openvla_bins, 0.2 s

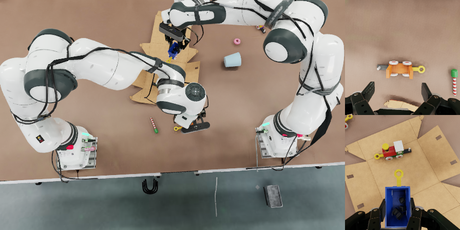R 12 -346 1146, -14 52 84, -85 -50 16, 47. L 79 27 1072, 1 30 95, -98 19 -5, 89. Camera 1139, -1 -31 -95

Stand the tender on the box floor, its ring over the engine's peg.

116 136 128 128 125 118 20 128 128 128 128 128 128 255
